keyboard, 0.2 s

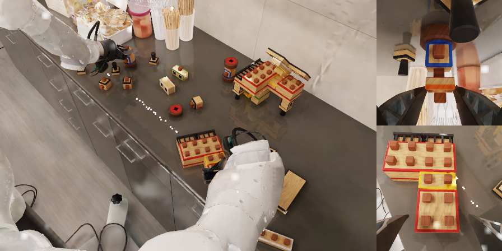R 97 727 425, -12 87 49, 97 0 25, 74. L -241 729 972, 49 50 72, -83 0 56, 30. Camera 807, 0 78 63, 100 0 0

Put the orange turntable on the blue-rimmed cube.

L> d1 f3 w1 x30
